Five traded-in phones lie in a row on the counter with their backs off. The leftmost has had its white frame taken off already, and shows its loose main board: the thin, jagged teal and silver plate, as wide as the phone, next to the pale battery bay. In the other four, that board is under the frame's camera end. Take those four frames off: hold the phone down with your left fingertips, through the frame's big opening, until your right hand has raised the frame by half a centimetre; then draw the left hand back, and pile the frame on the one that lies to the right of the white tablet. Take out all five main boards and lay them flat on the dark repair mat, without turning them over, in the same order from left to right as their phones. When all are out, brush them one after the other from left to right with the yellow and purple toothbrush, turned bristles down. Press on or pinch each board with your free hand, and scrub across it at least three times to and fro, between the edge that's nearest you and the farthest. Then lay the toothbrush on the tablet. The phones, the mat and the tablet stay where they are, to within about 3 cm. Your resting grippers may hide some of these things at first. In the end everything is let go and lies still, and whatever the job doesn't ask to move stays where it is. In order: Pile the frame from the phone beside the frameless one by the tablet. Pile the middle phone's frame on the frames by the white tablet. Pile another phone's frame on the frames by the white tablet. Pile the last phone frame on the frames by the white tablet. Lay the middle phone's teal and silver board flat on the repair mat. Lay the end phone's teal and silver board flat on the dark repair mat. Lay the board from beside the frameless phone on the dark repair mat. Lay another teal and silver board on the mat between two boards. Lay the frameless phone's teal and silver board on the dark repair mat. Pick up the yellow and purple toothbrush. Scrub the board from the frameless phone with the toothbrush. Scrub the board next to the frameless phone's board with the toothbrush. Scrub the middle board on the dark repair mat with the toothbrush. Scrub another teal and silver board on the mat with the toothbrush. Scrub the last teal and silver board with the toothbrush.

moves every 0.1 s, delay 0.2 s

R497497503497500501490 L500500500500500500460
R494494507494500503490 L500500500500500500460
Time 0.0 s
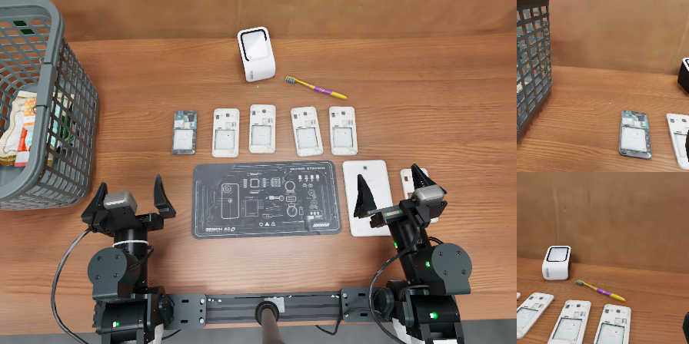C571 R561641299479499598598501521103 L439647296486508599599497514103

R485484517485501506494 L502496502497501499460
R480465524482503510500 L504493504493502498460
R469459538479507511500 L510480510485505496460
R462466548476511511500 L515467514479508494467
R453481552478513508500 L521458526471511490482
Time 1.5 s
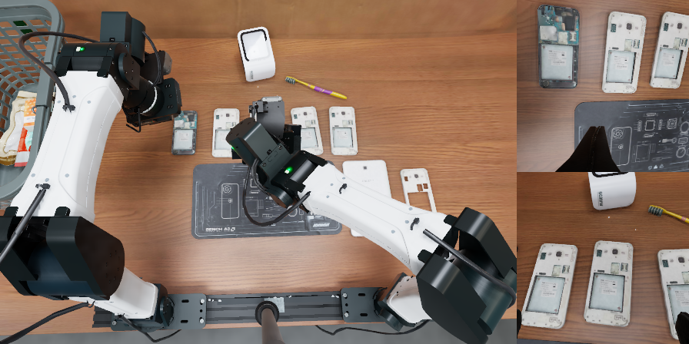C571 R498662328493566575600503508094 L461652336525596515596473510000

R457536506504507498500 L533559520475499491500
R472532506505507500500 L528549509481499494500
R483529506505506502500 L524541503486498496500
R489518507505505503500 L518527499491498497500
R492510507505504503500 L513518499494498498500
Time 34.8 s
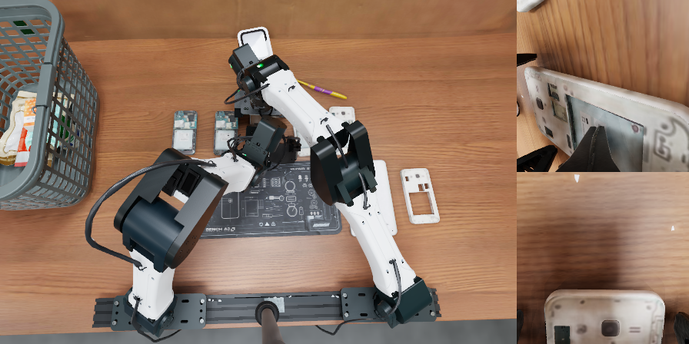C571 R504696360501597525600500497092 L505694342512572569493570429000

L498506497
R502501500500500499470 L498508496
R504501500500500499470 L498510495
R504501501500501499484 L498510495
R504501501500501499493 L497510494
R503500502501501500493 L497510494
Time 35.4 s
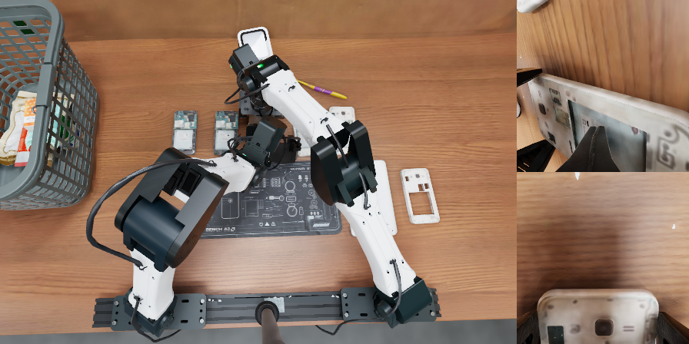C571 R504696359501597525600500497069 L505694343513571569493570429000

R503500502501501500493 L497510494
R504501501 L497510494497501501500
R503501502 L497510494497501501500
R503501502 L497510493497501501500
R503501502 L497510493497501501500
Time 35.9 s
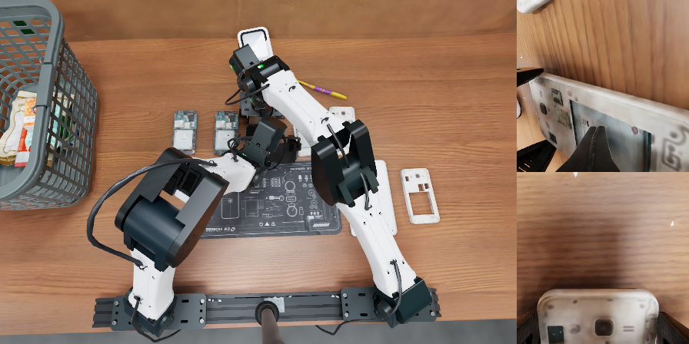C571 R504696359501597525600500497069 L505694343513571569493570429000

R503500503 L497510493497501501500
R503501502 L497510493497501501500
R503501502 L496510493497501501500
R503501502 L496510493497501501500
R503501502 L497510493497501501500
R503501502 L497510493497501502500
R503501502 L497510493497501502500
R503501502 L497510493497501501500
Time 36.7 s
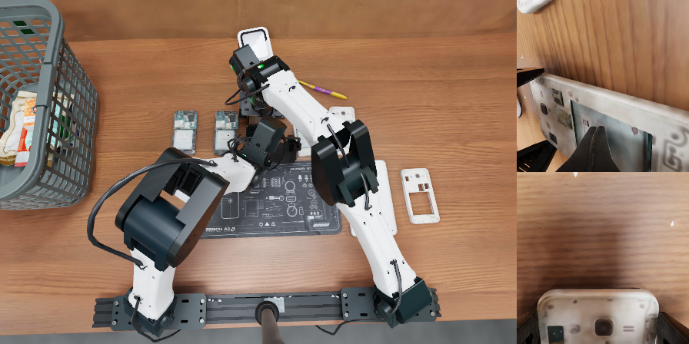C571 R504696359501597525600500497069 L505694343513571570494571430000

R503501502 L497510493497501501500
R503501502 L497510493497501502500
R503501502 L497510493497501502500
R503501502 L497510493497501502500
R503500503 L496510493497501502500
R503500503 L496510493497501502500
R503501503 L497510493497501502500
R503500503 L497510493497501501500
R502500503 L496510493497501501500
R499481505503501501490 L496510493497501502500
R495460508506501503490 L497510493496501502500
R495460509506501503490 L497510493496501502500
R493460513508500504490 L497510493497501502500
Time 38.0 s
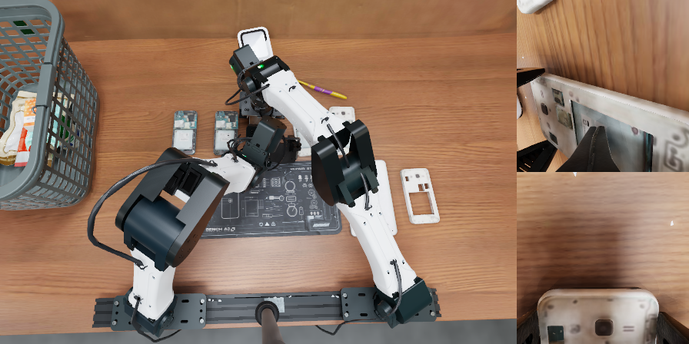C571 R505695358502597523600498497069 L505694343513570570494571430000

R493470513508500503490 L497510493497501502500
R494478511506500503490 L496510493496501502500
R495484509505501502490 L496510493496501502500
R496490508504501501490 L497510493497501502500
R495490509504501502490 L497510493497501502500
R495489510505500502490 L497510493496501502500
